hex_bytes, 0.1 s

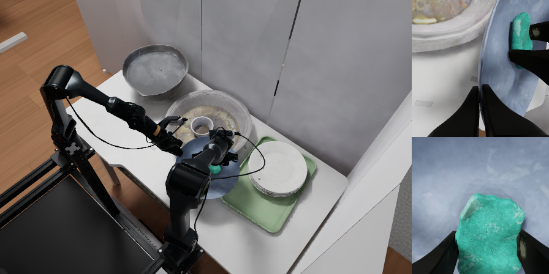R 22 1078 602, -12 97 22, 99 11 6, 56. L -101 1047 626, 60 78 -16, 67 -60 -43, 4. Camera 1198, 0 83 55, 100 0 0

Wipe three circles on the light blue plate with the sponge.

7B97748038008008009837FE8027FC800800800FFF
